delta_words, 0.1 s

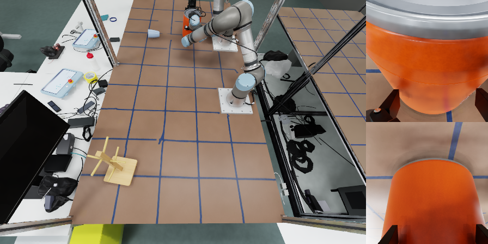R 131 888 1673, -1 67 -74, 100 0 -1, 89. L 131 895 1515, 1 67 74, 100 -1 0, 89. Camera 1010, 4 88 48, 100 -5 0

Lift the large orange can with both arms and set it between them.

R right 1 up 25 near 4 tipaway 0 close 1 L up 29 near 1 tipaway 0
